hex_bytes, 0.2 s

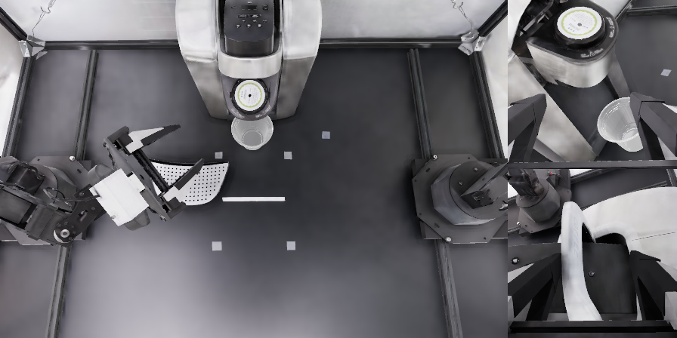R 23 392 440, -92 39 -9, 4 32 94, 49. L -114 508 184, 72 19 66, 55 43 -72, 61. Camera 785, -1 96 28, 100 1 0

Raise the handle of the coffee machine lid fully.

7C76908117318166253746B188B74A4FD9CCA9F000
